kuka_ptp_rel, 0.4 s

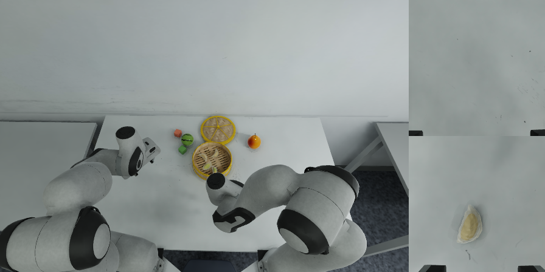R joints 28 0 19 -162 -14 158 -5, 242 -48 98, 2 -11 -99, 94 33 -1, 51. L joints -11 -20 13 -159 7 139 -4, 372 313 212, 0 0 -100, 72 -69 0, 78. Camera -115 1 1185, 56 3 -83, 2 -100 -2

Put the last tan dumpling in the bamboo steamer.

R: PTP_REL {A1 0.60, A2 -0.89, A3 0.55, A4 -1.29, A5 0.14, A6 0.08, A7 3.93}
R: GRIP(52.4)
